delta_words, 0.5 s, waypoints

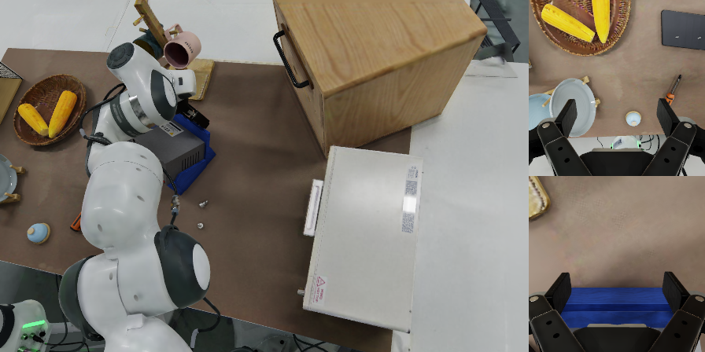R -365 844 524, 10 99 12, 77 0 -64, 88. L -870 573 492, -2 100 2, 96 3 -28, 88. Camera 924, -17 92 35, 98 18 0

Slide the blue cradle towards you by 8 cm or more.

R left 2 down 6 near 8 tipnear 1
